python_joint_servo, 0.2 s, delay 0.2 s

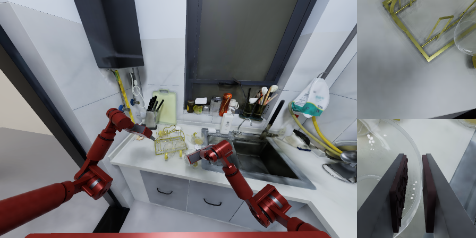R joints 141 -97 -120 -83 0 92 8, 591 -124 285, 69 5 -72, 31 -92 23, 10. L joints -138 -97 121 -96 -14 107 -18, 631 208 394, 49 -21 -84, -39 -92 1, 94. Torso joints 582. Base. Camera 104 0 843, 86 0 -50, -1 -100 0
right.servo_j([2.458, -1.700, -2.087, -1.456, -0.002, 1.605, 0.136])
right.gripper.move(0.010)
left.servo_j([-2.400, -1.696, 2.120, -1.678, -0.245, 1.875, -0.311])
left.gripper.move(0.094)
torso.move(0.582)
base.move(0.000, 0.000, 0.000)

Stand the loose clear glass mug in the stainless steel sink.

right.servo_j([2.507, -1.644, -2.005, -1.581, 0.049, 1.754, 0.074])
right.gripper.move(0.000)
